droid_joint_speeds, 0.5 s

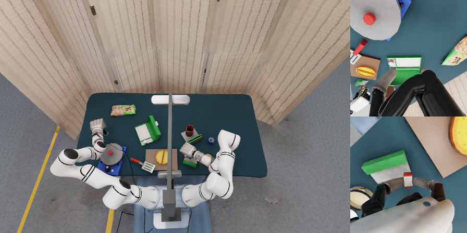R joints 68 -83 -24 -114 -52 72 -45, 294 -116 52, 4 -1 -100, 62 79 1, 15, tips 14 96 115, 4 114 148, -8 78 94, -25 81 77, -43 76 77. L joints -46 -36 -16 -113 -3 43 47, 432 413 221, 15 -43 -89, 94 35 0, 44, tips 22 91 124, 45 127 144, 34 76 79, 51 74 70, 61 80 51. Camera -149 -3 1396, 49 -3 -87, -5 -100 1

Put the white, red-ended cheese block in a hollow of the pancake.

[0.63, -0.14, 0.34, 0.41, 0.10, -0.67, 0.23, 1.00, 0.000, 0.000, 0.000, 0.000, 0.000, 0.000, 0.000, 0.000, 0.000, 0.000, 0.000, 0.000, 0.000, 0.000, 0.000, 0.00, 0.00, 0.00, 0.00, 0.00, 0.00, 0.00, 0.50, 0.000, 0.000, 0.000, 0.000, 0.000, 0.000, 0.000, 0.000, 0.000, 0.000, 0.000, 0.000, 0.000, 0.000, 0.000]
